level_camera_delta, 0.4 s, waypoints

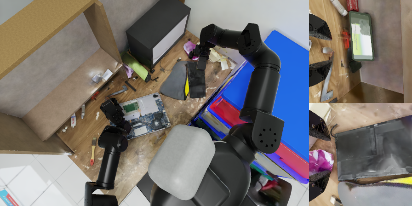R 280 1061 618, 4 98 20, -99 1 16, 65. L -279 1018 311, -51 54 67, 80 1 60, 44. Camera 1092, 0 96 29, 100 0 0

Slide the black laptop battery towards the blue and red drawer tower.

R502501507502496500501 L500500500
